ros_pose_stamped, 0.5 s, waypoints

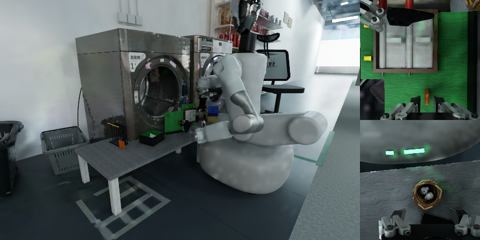R 299 33 324, 6 5 -100, 5 100 5, 78. L 384 176 325, 94 -34 0, 0 -2 -100, 22. Camera -569 1156 758, 67 -68 -29, -71 -70 1
right_pose: {position: {x: 0.2992, y: 0.0334, z: 0.3240}, orientation: {x: 0.028, y: 0.999, z: 0.024, w: 0.028}}
right_gripper: {position: 0.0780}
left_pose: {position: {x: 0.3836, y: 0.1756, z: 0.3245}, orientation: {x: -0.409, y: 0.575, z: -0.584, w: 0.402}}
left_gripper: {position: 0.0221}

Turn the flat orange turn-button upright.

right_pose: {position: {x: 0.2992, y: 0.0335, z: 0.3241}, orientation: {x: 0.028, y: 0.999, z: 0.024, w: 0.028}}
right_gripper: {position: 0.0783}
left_pose: {position: {x: 0.3917, y: 0.1717, z: 0.3248}, orientation: {x: -0.411, y: 0.574, z: -0.582, w: 0.404}}
left_gripper: {position: 0.0020}
